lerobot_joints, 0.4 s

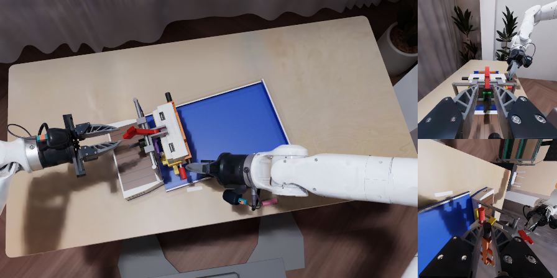R joints 1 -41 -38 -112 -34 -2 -2, 389 24 152, 28 79 -54, -10 59 80, 14. L joints 18 -26 8 -71 -75 -20 -67, 460 197 227, 17 -95 -26, -98 -18 0, 25. Camera 172 15 999, 31 -4 -95, -14 -99 0
{"right_j1.pos": 1.1, "right_j2.pos": -40.7, "right_j3.pos": -37.7, "right_j4.pos": -112.0, "right_j5.pos": -34.4, "right_j6.pos": -2.4, "right_j7.pos": -2.2, "right_grip.pos": 16, "left_j1.pos": 17.9, "left_j2.pos": -26.0, "left_j3.pos": 7.8, "left_j4.pos": -70.7, "left_j5.pos": -75.1, "left_j6.pos": -20.4, "left_j7.pos": -67.4, "left_grip.pos": 28}

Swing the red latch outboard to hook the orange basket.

{"right_j1.pos": 1.1, "right_j2.pos": -40.9, "right_j3.pos": -37.6, "right_j4.pos": -112.0, "right_j5.pos": -34.1, "right_j6.pos": -2.4, "right_j7.pos": -2.0, "right_grip.pos": 0, "left_j1.pos": 18.1, "left_j2.pos": -27.4, "left_j3.pos": 8.1, "left_j4.pos": -71.7, "left_j5.pos": -74.4, "left_j6.pos": -20.1, "left_j7.pos": -65.0, "left_grip.pos": 28}
